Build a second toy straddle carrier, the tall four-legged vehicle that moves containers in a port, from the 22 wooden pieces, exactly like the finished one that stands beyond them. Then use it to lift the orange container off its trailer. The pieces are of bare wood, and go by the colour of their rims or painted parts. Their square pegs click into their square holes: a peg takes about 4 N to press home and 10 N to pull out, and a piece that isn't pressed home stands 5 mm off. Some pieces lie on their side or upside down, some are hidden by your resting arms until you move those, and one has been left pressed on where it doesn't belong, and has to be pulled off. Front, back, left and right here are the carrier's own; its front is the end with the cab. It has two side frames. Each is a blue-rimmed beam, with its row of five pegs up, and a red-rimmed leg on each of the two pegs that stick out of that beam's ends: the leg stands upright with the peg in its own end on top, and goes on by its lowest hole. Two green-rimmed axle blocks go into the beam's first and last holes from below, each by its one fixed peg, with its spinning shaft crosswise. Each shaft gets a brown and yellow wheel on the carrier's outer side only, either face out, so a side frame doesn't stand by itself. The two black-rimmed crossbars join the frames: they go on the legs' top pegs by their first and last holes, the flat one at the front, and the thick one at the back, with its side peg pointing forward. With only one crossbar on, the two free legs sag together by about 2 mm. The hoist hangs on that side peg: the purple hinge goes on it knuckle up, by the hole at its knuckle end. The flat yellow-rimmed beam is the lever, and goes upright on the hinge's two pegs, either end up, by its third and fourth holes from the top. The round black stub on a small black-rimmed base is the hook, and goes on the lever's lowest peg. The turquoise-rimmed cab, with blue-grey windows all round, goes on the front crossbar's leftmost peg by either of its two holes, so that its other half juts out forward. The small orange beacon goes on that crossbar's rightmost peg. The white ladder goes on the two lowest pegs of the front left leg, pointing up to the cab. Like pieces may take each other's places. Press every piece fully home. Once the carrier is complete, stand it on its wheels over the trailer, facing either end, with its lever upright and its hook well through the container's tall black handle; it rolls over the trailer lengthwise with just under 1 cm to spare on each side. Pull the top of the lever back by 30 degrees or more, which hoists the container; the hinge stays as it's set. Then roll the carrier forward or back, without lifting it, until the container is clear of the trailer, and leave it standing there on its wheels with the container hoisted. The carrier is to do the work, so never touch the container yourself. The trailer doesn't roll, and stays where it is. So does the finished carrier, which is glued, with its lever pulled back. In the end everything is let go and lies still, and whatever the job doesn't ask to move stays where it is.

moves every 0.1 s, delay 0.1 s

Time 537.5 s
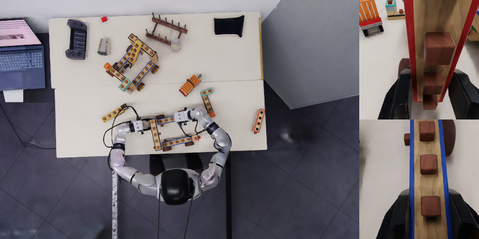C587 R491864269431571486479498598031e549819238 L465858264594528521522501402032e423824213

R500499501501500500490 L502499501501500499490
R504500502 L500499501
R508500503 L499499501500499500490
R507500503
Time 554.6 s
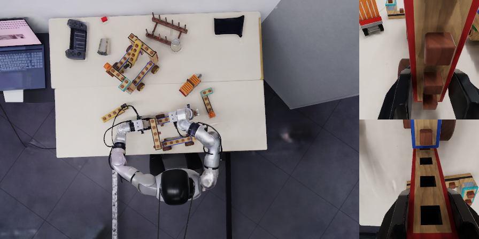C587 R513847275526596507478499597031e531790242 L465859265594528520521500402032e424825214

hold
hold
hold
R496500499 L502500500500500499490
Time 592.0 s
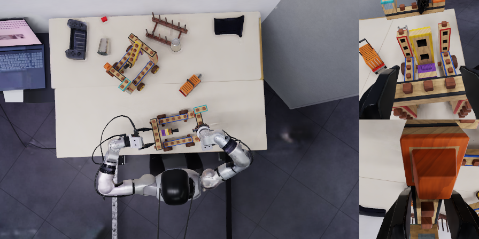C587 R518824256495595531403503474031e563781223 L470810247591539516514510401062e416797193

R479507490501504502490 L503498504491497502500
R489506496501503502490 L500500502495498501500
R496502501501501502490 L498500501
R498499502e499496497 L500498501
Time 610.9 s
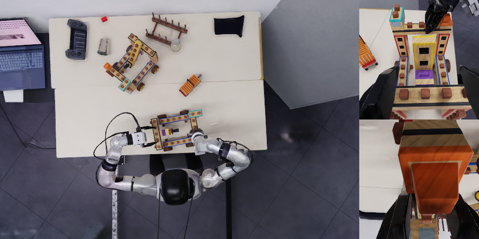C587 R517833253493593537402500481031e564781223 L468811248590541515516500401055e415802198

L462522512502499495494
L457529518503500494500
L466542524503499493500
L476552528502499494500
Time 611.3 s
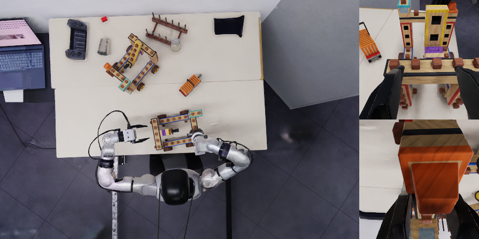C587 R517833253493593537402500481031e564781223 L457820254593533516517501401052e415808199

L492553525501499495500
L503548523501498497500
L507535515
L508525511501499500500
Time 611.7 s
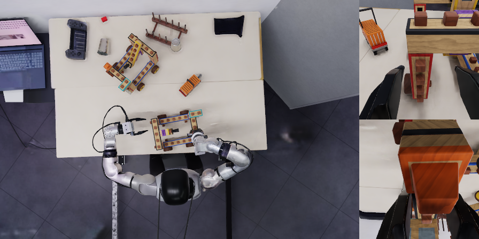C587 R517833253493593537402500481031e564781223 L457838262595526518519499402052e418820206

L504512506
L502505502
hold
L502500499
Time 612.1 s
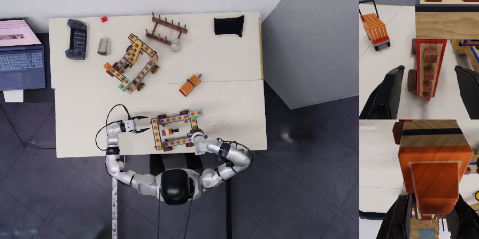C587 R517833253493593537402500481031e564781223 L458841263595526519520500402052e420823207

L502500499
L502500499
L502500499
L502499500
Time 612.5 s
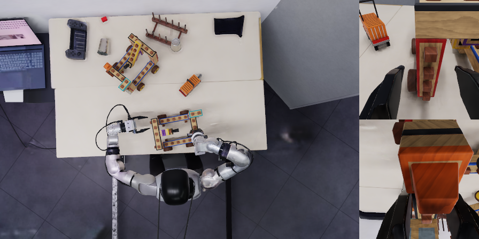C587 R517833253493593537402500481031e564781223 L458841263595527519520500402052e420823208

hold
hold
hold
hold
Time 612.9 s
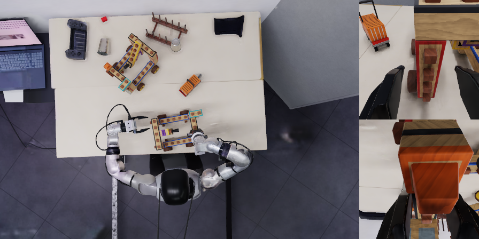C587 R517833253493593537402500481031e564781223 L458841263595526518519500402052e420823208

L503501500
L507502501500501500500
L514504502
L518506504
L519506504
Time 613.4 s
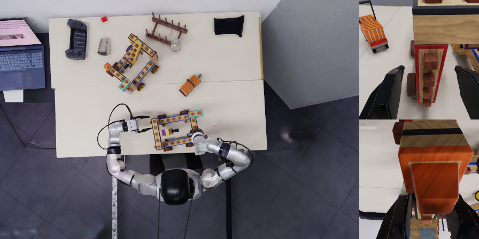C587 R517833253493593537402500481031e564781223 L463842264595526517518500402052e420824209

L518505503
L514504502
L511503502
L506501501500500500460
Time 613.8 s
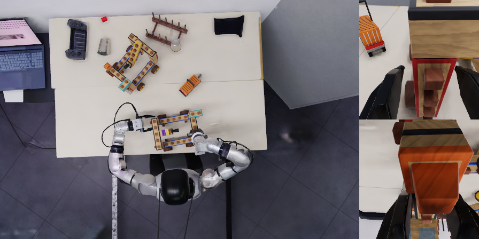C587 R517833253493593537402500481031e564781223 L468843265595526517518500402045e421825209

L502500501500500500460
L501500500500500500462
L500500501500500500470
L500500501500500500470
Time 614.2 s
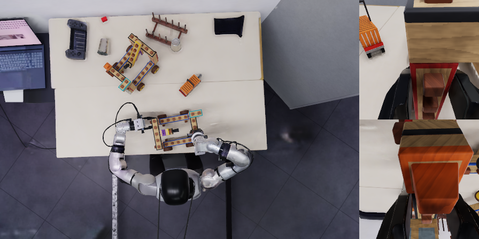C587 R517833253493593537402500481031e564781223 L468843265595526517518500402031e422825210

L500500501500500500470
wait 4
R500498500 L500497500
R501495500 L500495500
R500492502 L499492500
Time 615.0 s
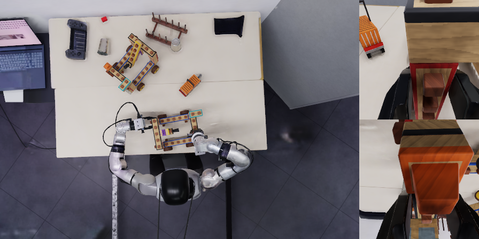C587 R517833253493592537402501480031e564781223 L469843265595527517518500402031e421825210

R497489502499498500490 L497488501500499500490
R489490510500495501490 L488489500500494500490
R482490517502492501490 L480490500501490499490
R477491522503489501490 L475491501502488498490
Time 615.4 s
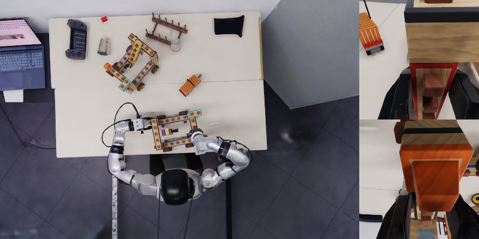C587 R515832254491594533403500474031e561781225 L465843264594529520522497402031e420823207

R476491524504489501490 L474490502503487498490
R475491524504489502490 L474490502503487499490
R475491524503489502490 L474490501503487499490
R474491524503489502490 L475490502504487499490
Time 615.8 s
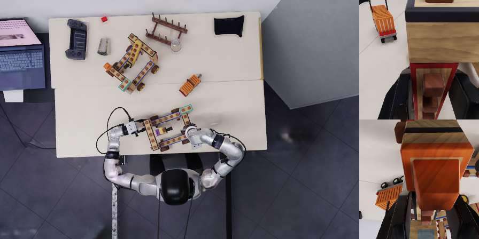C587 R507832260487594531408501460031e554781231 L457843263590529533536497407031e417821201

R474491524504489502490 L475491502504487499490
R473491524504490503490 L476490502504487499490
R472490524504490503490 L476490501503487499490
R472489524503490503490 L476491501503487499490
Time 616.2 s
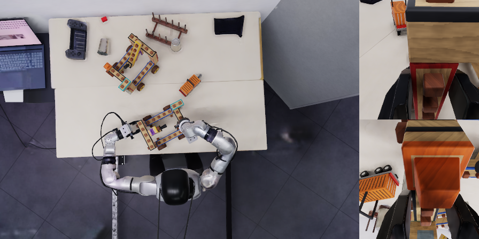C587 R497833268482594529417501445031e543783237 L447843262583529548551497414032e415817194

R472490524503490503490 L477491501503487499490
R473490523503490503490 L479491501503488499490
R476490520503492503490 L481490502503489499490
R481490517503494503490 L485491502503491499490
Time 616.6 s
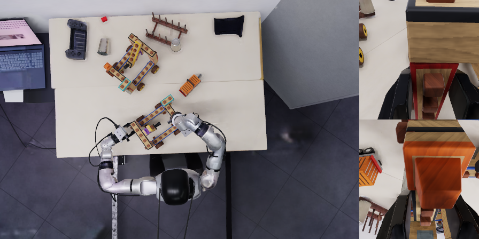C587 R488833273478594526425501434031e532785240 L440843261576529559562497422032e414814190

R484490515503496503490 L488491502503493499490
R486490513503497503490 L490491503503494500490
R488490512503498503490 L491491503503495500490
R489490511503498503490 L492492502503495500490
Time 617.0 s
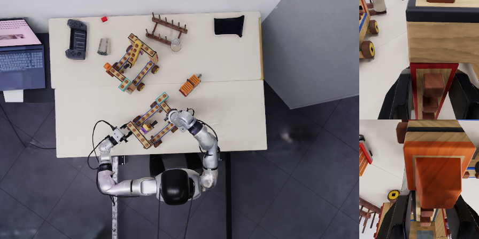C587 R485833275477594524428500430031e526786240 L437843260572529563566497425032e414812189

R489490510503498503490 L493492503503496500490
R490490510504498502490 L493492503503496500490
R490490510504498502490 L492493503503496500490
R490490509504498503490 L493493503503496500490
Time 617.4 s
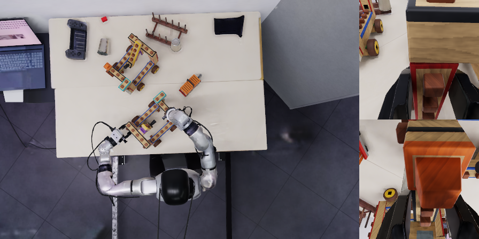C587 R482833277476594523431500428031e521786239 L435843260570528566569497428032e414811188

R493490508504499503490 L495492503503497500490
R494491507504500503490 L496492503503498500490
R495490506504500503490 L497492503
R495490506504501503490 L497492504
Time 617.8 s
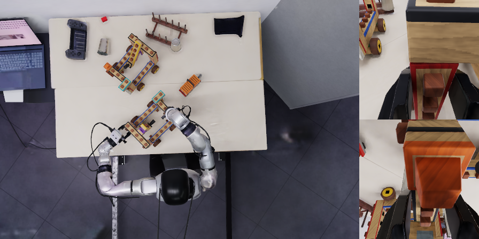C587 R482833277476594522431500427031e519786239 L435843260569528566570498428032e414810187

R495490506504500503490 L497492504
R495490506504500503490 L497493503
R496491505504500502490 L498493503
R497493504503501502490 L499495502
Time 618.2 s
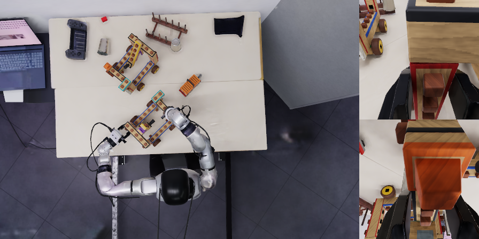C587 R481832278474594524432500427031e519786239 L434842260569528567570498429032e414810187

R499495503 L500497501
R499497501 L501498501
R500497501
hold
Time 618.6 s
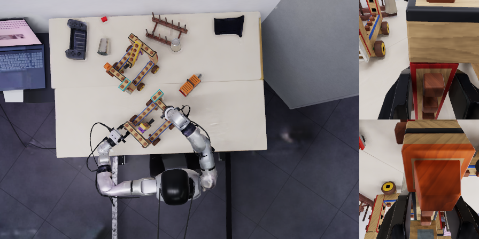C587 R481831278474593526431501428031e519785239 L434841261568527568571499429031e414810188

hold
hold
hold
R500501500 L500502499
R500502500500499499490 L501504498
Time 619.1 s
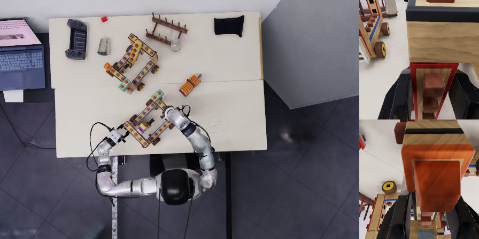C587 R481830279474593526431501428031e519785239 L434841261568527568571499429031e414810188

R500504499 L501506498499500499490
R500505499499499498490 L501508497
R500506498 L501508497
R501506499 L501508497499500499490
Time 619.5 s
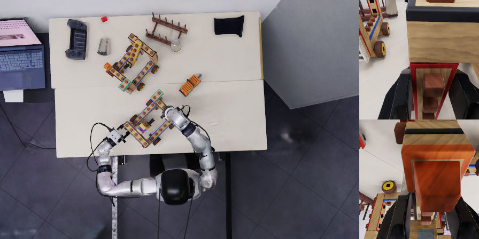C587 R481831279474593526431501427031e519785239 L434842261568526568571499430031e414811187

R501506499 L501507497
R501506499 L501506498
R501505499 L501505498
R501504499 L501505498
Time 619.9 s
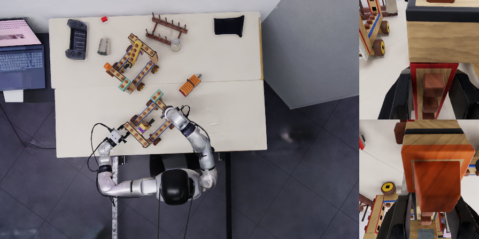C587 R481832279475593526432502427031e519786239 L434843260568525569571498430031e414812187

R501504499 L501504498
R501503499 L501504498
R501503499e500497499 L501503498
R501503499 L501503498
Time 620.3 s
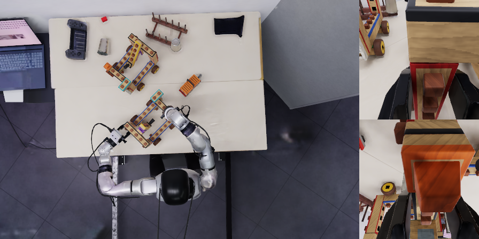C587 R481832279474593526432501427031e519786239 L434843260568525569571498430031e414812187

R501503499 L501503498
R501502499 L501503498
R501502499 L501503498
R501502499 L501503499
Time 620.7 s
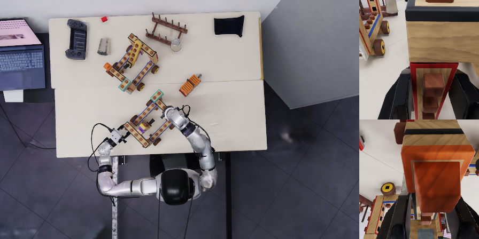C587 R481832279474593525432501427031e519785239 L434843260568525569571499430031e414812187

L501503499
L501502499
L500502499
L500502499
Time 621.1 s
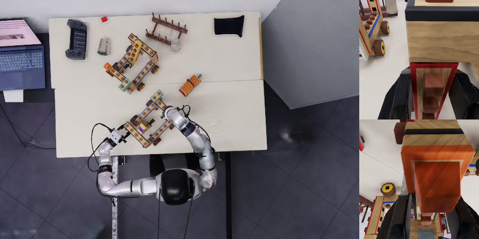C587 R481833279474593525432501427031e519785239 L434843260568525569571499430032e414813187

L500502499
L500502499
L500502499
L500502499
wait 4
R500500500500500500522
R500500500500500500522
R500500500500500500518
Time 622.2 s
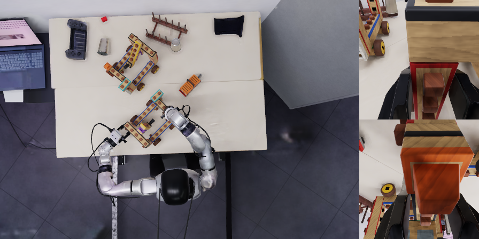C587 R481833278475594524432501427050e519785239 L434843260568525569571499430032e414813187

R499499502
R500499502
R500499502
R500499502
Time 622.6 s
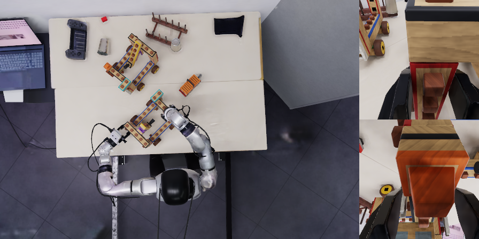C587 R481833278475594525432501427052e519785238 L434843260568525569571499430032e414813187

R503492499
R505485497
R507473491501499501500
R508466486
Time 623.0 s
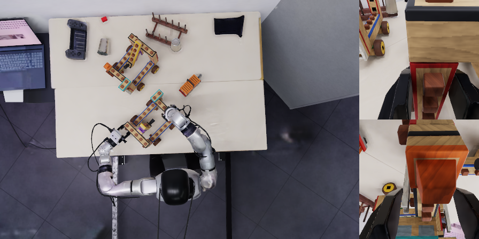C587 R482829278475593526431501427052e524782237 L434843260568525569571499430032e414813187

R513458473506498509500
R516455462510497515500
R519463447505495517500e577481473
R518475441500493511500e556488468
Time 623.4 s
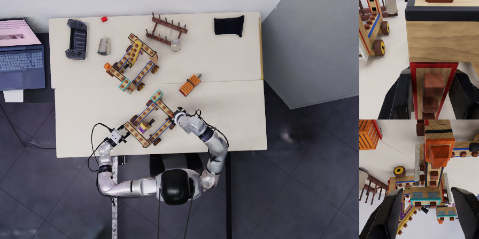C587 R491812269461585536431499428052e542776233 L434843260568525569571499430032e414813187

R532505456495497504500
R539531467491498498500
R537549484493499495500
R532556497497499493500
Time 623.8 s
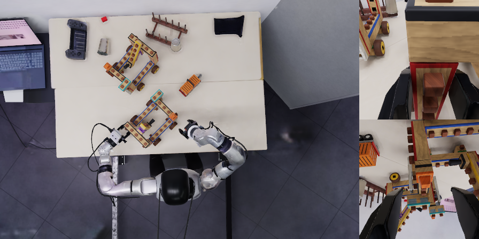C587 R506818258460587529430491429052e558778226 L434843260568525569571499430032e414813187

R525560509500498492500
R519559516501496490500
R515553519502496491500
R512547520501496491500
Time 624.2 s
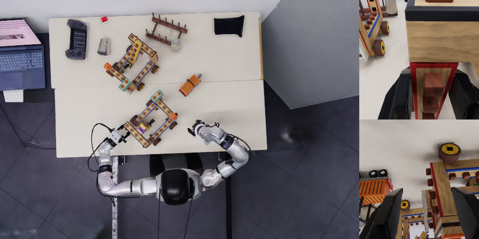C587 R514841261469592525430496428052e563787228 L434843260568525569571499430032e414813187

R510535516501498493500
R507525513501498495500e497517510
R504512508e500512504
R499502505
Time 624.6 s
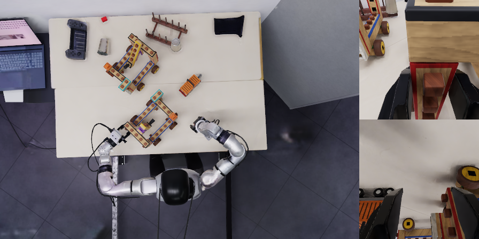C587 R518853265476594523431500428052e561792231 L434843260568525569571499430032e414813187

R496495504503498501500
R496497501
R496497500
R497499500
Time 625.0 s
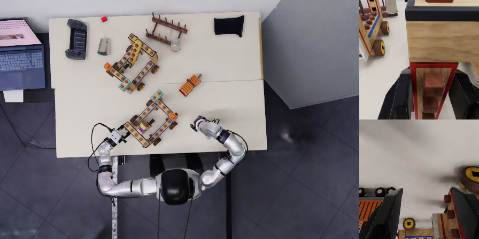C587 R518852266475594525432501427052e561793232 L434843260568525569571499430032e414813187

hold
hold
hold
hold
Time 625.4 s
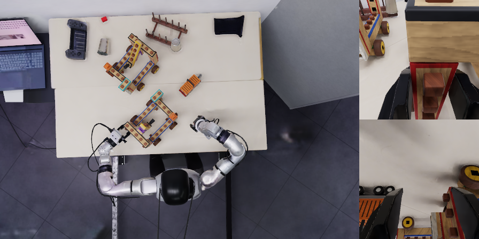C587 R517851266475593525432501427052e561793232 L434843260568525569571499430032e414813188

L505500505
L510500510
L517500518
L522500522
L524500524
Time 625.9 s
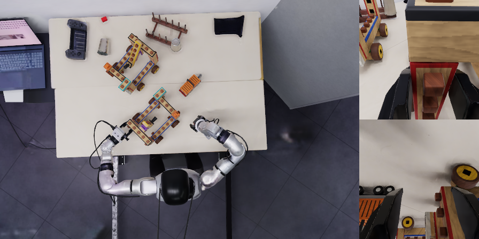C587 R517852266475593525432501427052e561794232 L439843266569525568570498429032e414816190

L524500525
L523499525500498501490
L522499526
L522499526
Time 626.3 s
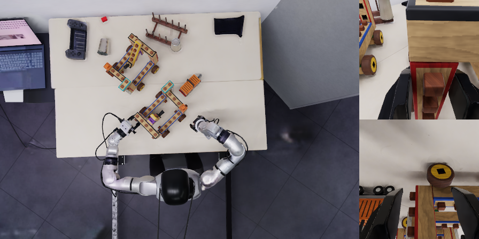C587 R517852266475593525432501427052e561794232 L449843274569525568570498429032e416820197

L522499527
L520499527
L520499527
L519498528
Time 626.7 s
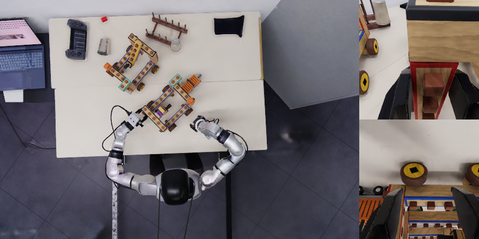C587 R517852266475593525432501427052e561794232 L460843284570525567570498428032e420825207

L519498528
L519499528501497501490
L518499528501497501490
L519498529501497501490
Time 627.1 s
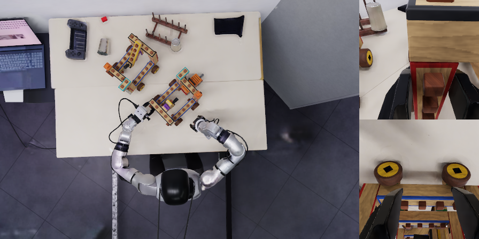C587 R517852266475593525432501427052e561794232 L467843292570525567569498428032e425827215

L519498529501497501490
L516498527501497501490
L514498525501497501490
L508498520501497501490
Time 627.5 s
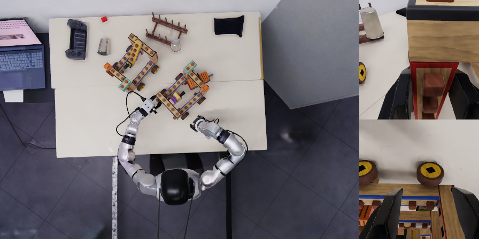C587 R517852266475593525432501427052e561794232 L477843300571524566569498427032e433828223

L504498516501496501490
L500498510501497501490
L498497507501497501490
L496497506501497501490
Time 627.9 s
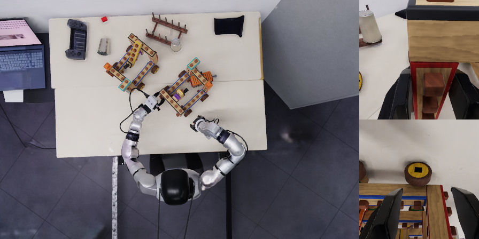C587 R517852266475593525432501427052e561794232 L478843302571524566569498427032e436827225

L496497505501497501490
L496497505501497501490
L496497505501497501490
L496497505501497501490
L496497504501497501490
